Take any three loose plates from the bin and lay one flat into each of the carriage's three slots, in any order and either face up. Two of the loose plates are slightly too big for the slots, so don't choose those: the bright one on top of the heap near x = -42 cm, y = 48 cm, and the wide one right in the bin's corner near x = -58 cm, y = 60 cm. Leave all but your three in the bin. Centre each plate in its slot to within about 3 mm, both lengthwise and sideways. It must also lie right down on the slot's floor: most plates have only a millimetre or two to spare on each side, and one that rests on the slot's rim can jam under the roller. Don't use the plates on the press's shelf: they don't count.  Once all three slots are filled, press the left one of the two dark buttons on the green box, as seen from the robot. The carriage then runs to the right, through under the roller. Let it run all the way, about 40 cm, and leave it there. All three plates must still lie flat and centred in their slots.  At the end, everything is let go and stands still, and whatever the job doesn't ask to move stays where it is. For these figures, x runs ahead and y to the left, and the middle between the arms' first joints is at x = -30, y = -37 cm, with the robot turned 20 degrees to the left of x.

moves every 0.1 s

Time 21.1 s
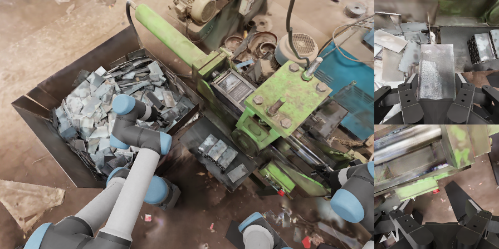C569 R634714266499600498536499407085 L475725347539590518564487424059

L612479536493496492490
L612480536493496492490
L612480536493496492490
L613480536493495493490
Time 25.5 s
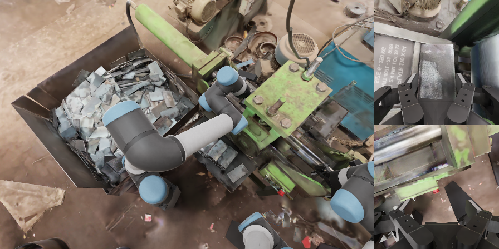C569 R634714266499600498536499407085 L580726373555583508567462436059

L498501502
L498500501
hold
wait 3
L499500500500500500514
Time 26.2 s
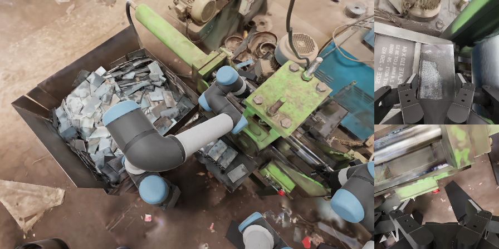C569 R634714266499600498536499407085 L580726373556583508567462436059

L499500500500500500509
L499500500500500500509
L499500500500500500509
L499500500500500500506
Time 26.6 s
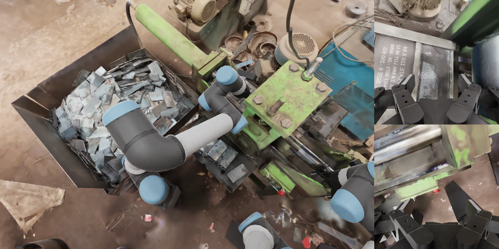C569 R634714266499600498536499407085 L580726373556583508567461436069

L499499500
L494492499
L489485499
L468474497500501501500
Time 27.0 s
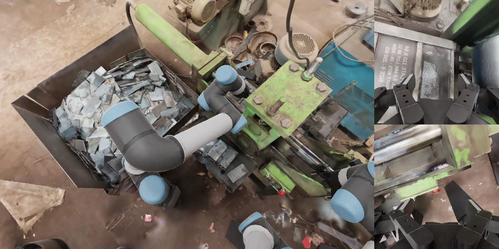C569 R634714266499600498536499407085 L578725373555583508567462436068

L448466496501501501500
L425467494502502503500
L408471492503503504500
L397481489505504505500
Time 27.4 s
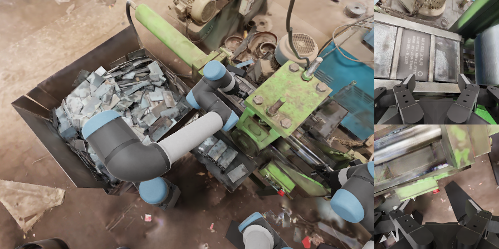C569 R634714266499600498536499407085 L562717372554584509567464435068

L390489486506505506500
L388499482507506507500
L387506479507507507500
L387511477507507508500
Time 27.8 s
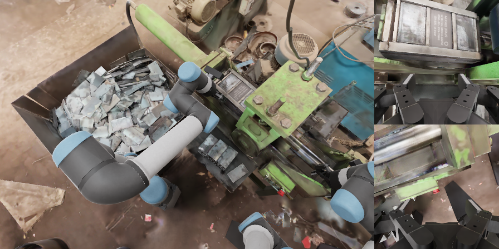C569 R634714266499600498536499407085 L535716369549586511565472430068

L387514476507508508500
L388516476507508508500
L388517476508508508500
L389517476508508508500
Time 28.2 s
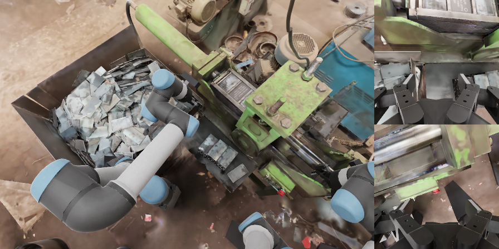C569 R634714266499600498536499407085 L508719364544589514562481424068

L389517476508507508500
L389517476508507509500
L389517476508507509500
L389517475508507509500
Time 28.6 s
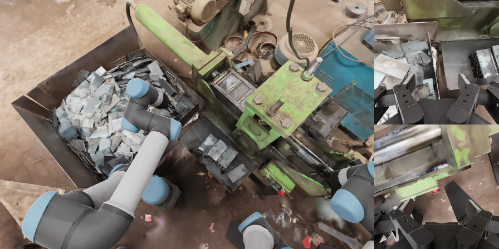C569 R634714266499600498536499407085 L480723360539591518559491420068

L389517475507508509500
L388517475507508508500
L388517475507508508500
L388517475508508508500
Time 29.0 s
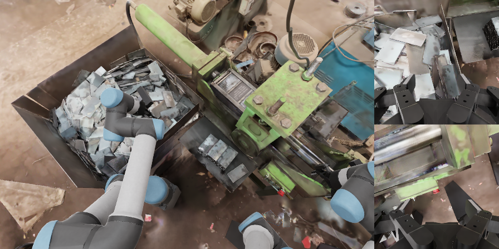C569 R634714266499600498536499407085 L453727354533592521554500416068

L388517475508507508500
L389518476508507508500
L390517476508507508500
L399515479507507508500
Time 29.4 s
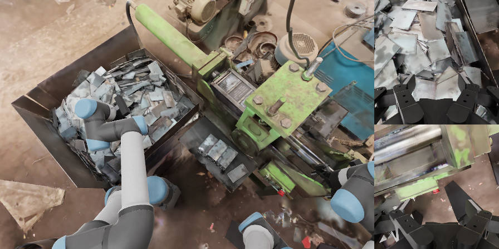C569 R634714266499600498536499407085 L426731349528592526548509413068

L407513481507506507500
L427510486505505506500
L443508489504504504500
L463505494503503503500
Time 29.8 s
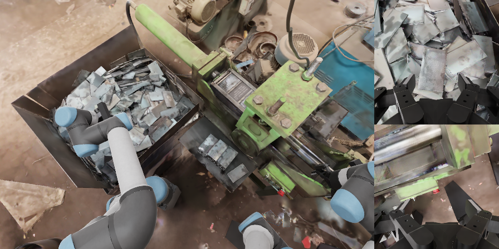C569 R634714266499600498536499407085 L407734345525593528544515412068

L478502497502502502500
L489501500
L495500501
L497499502
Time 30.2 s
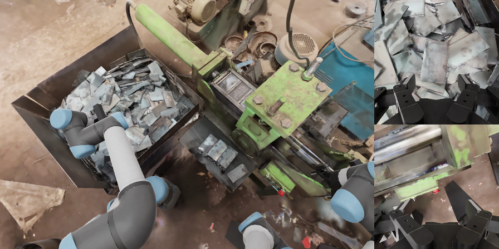C569 R634714266499600498536499407085 L403735344524593529543517411068

L498499502
L499499502
hold
hold
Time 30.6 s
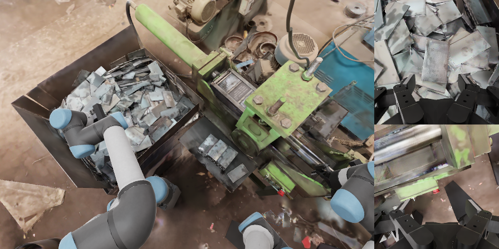C569 R634714266499600498536499407085 L403735344524592530542517411068

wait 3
L502506501501501499500
L503511503503503499500
L505525507507508498500
L507537510510512498500
L509544512510512498500
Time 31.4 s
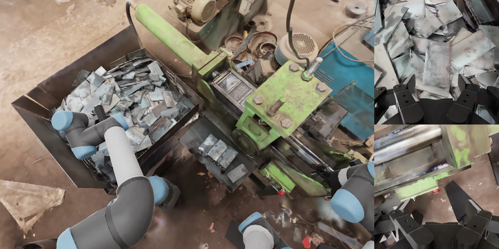C569 R634714266499600498536499407085 L404739347527591533538521410068

L510547513509511498500
L510541511506508498500
L509534509504505499500
L508526507502503499500
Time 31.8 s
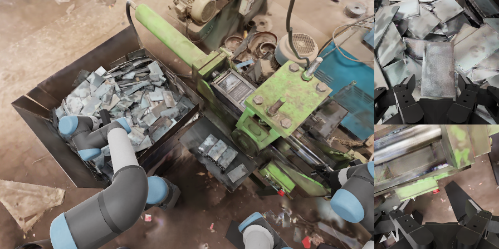C569 R634714266499600498536499407085 L406749350530588536532527409068

L507520505
L505514503
L504509501
L503506500
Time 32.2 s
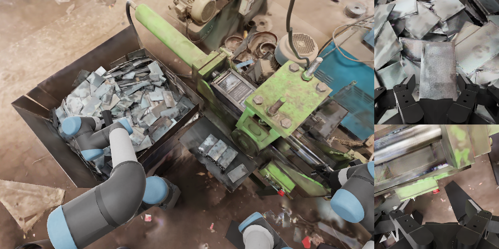C569 R634714266499600498536499407085 L407752351531588537531528409068

L503504499
L502503499
L502503499
L502502499
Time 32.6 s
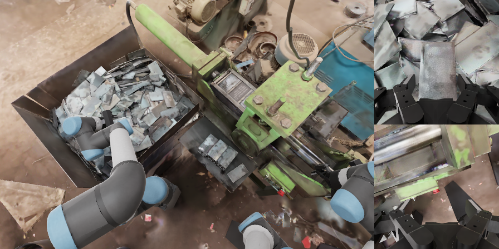C569 R634714266499600498536499407085 L407753351531588537531527409068

L501502499
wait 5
L500498500
L500498500
L500497500500500500493
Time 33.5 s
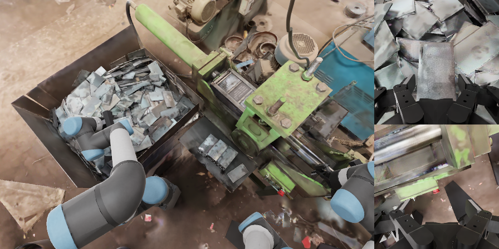C569 R634714266499600498536499407085 L407753351531588536531527409068

L500497500500500500493
L500497500500500500486
L500497500500500500486
L500497500500500500490
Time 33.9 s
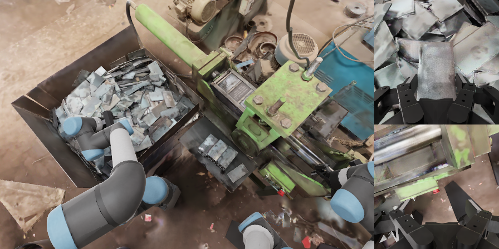C569 R634714266499600498536499407085 L407753350532588536531526409060

L500497501500500501493
L499498501500500501495
L499498501500500501495
L499499501500500500495
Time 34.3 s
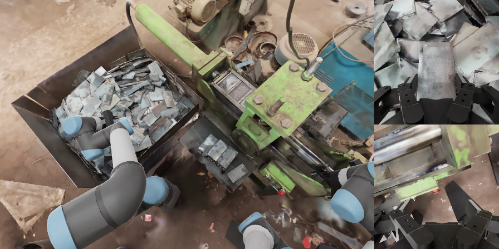C569 R634714266499600498536499407085 L407752351531588536531527409059

hold
hold
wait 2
L500501499500500500490
hold
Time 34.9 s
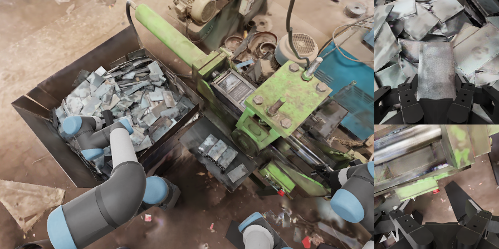C569 R634714266499600498536499407085 L407752351531588536531527409059

L500500499
L501498498
L501489499
L502479499
L508455502498497499490
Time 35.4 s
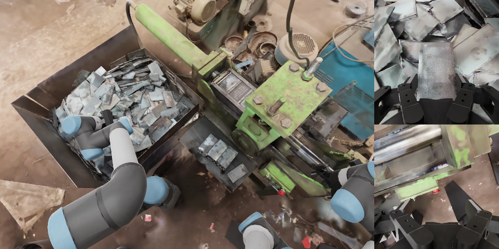C569 R634714266499600498536499407085 L408750351531588536531526409059

L514433506496494497490
L534423511494491496490
L552418515492489495490
L575433518492489495490
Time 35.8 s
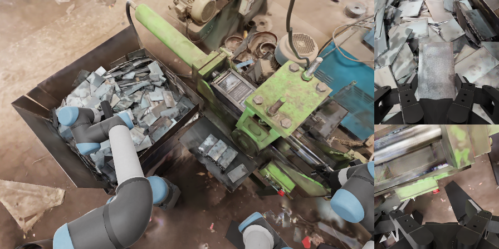C569 R634714266499600498536499407085 L414734353532589534537521410059

L592449520492490495490
L604465521492490496490
L611476521493491496490
L615483521493491496490
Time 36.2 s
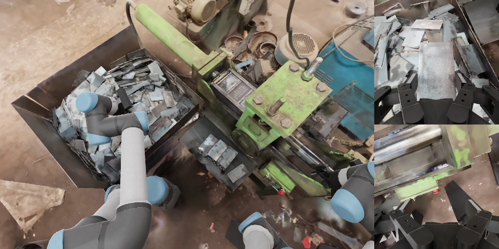C569 R634714266499600498536499407085 L438724358532590530546513412059

L617486520494491496490
L618488520494492496490
L618488520494492496490
L618489520494492496490
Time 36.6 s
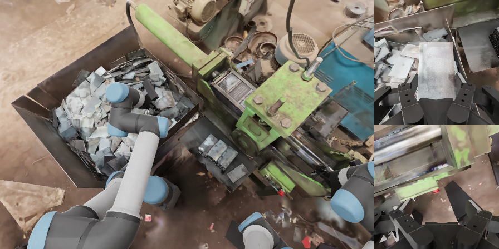C569 R634714266499600498536499407085 L466721363533590527552507415059

L619488520494492496490
L619488521494491496490
L619488521494491496490
L619488522494491496490
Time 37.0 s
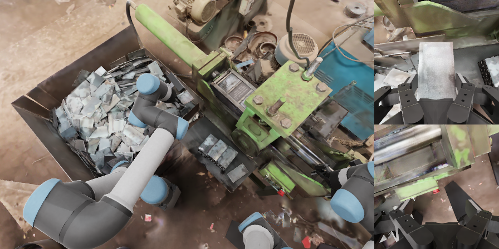C569 R634714266499600498536499407085 L494718368534591525558500419059

L620488522494492495490
L619488522494492495490
L619489521494492495490
L619493522494492496490
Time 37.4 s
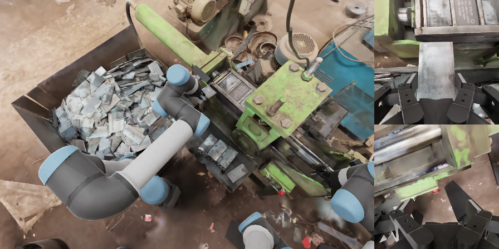C569 R634714266499600498536499407085 L522716374536591522564494423059

L619498522495493496490
L615506523496494497490
L611513523496495497490
L593520522498497498490
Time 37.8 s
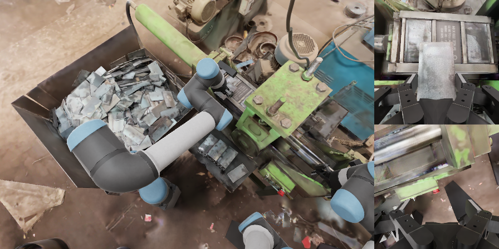C569 R634714266499600498536499407085 L549717379537591520568489427059

L577525520498498499490
L555525517
L538523514
L523516509
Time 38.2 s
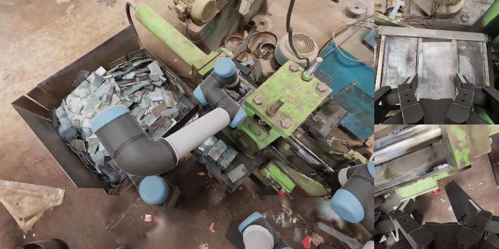C569 R634714266499600498536499407085 L564723384537591519568487428059

L514510506
L508505503
L505502501
L504500500
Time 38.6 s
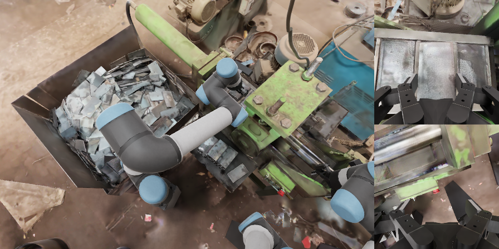C569 R634714266499600498536499407085 L566725385537591519569487428059

L503499500
L502499500
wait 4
L501502499501500501490
L502503498502499502490
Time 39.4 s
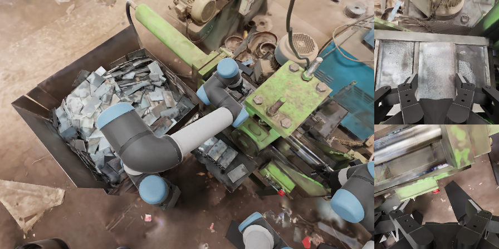C569 R634714266499600498536499407085 L567725385537591520568488428059

L502506498
L502509498
L501511499
L500511499
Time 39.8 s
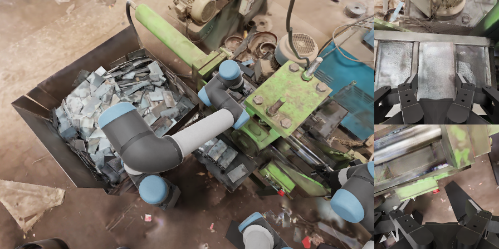C569 R634714266499600498536499407085 L567726384536591522569490429059

L499510500
L499509500
L498507501
L497506503
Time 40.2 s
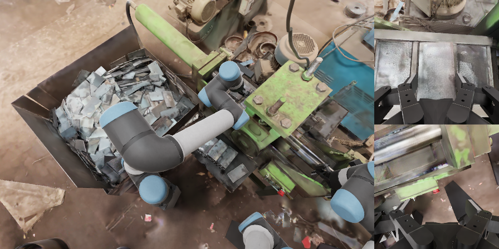C569 R634714266499600498536499407085 L568727385536591522569490429059

L498505504
L498504504
L498503504
L498502503
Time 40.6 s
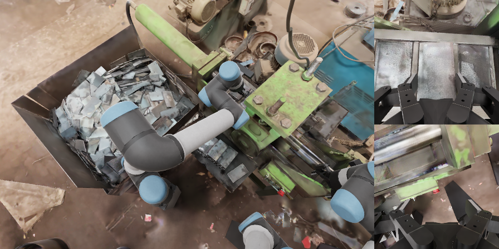C569 R634714266499600498536499407085 L568728385536591522569490428059

L498501502
L498501501
L498501501
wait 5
R493504500500498498493 L499500500500500500514
R486508500500497497493 L499500500500500501509
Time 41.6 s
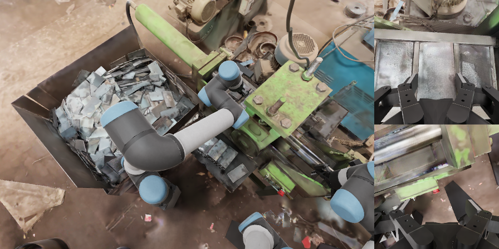C569 R634714266499600498537499407085 L567728386536591522569490428059

R467518501501493493473 L499500500500500501509
R451527502501489489473 L499500500500500501509
R436538502501485485460 L499499500500500500505
R427546502502482482460
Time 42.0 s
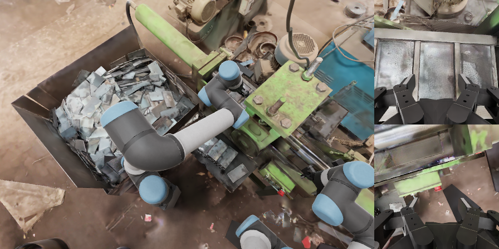C569 R624720267507600499544496410060 L567729386535591521569490429068

R429558502502481481460 L497492499
R434568501502481481460 L494485497
R448579500502482482467 L479471492
R460587500502484484473 L465460487501500498500
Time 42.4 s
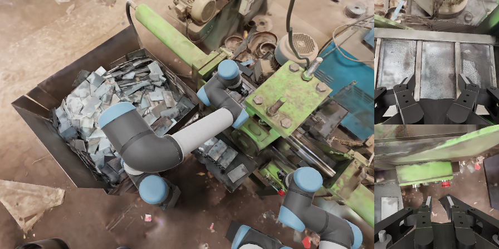C569 R608736268522597502556489418020 L565726385535591522569490429068

R475593499502486485481 L447457481504500497500
R485596499502487487488 L433458476506500495500
R492589498501489489491 L430465474507500495500
R496582497501490490492 L432471475507500495500
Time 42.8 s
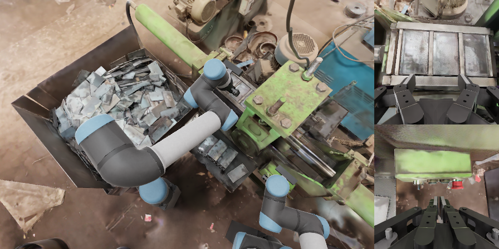C569 R603758268533594507564483425004 L551716381538589525569491428068

R498564497501492492500 L445479479506500496500
R499549497500494494500 L458485484505501496500
R499531497500496496500 L473491489503501497500
R499519498500498498500 L484494493
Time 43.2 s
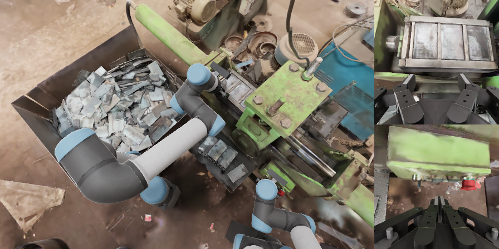C569 R603771268538592509566480428002 L539711377541587529569492428068

R499510498 L492497496
R499505499 L496498497
R500503499 L498499498
L499500498
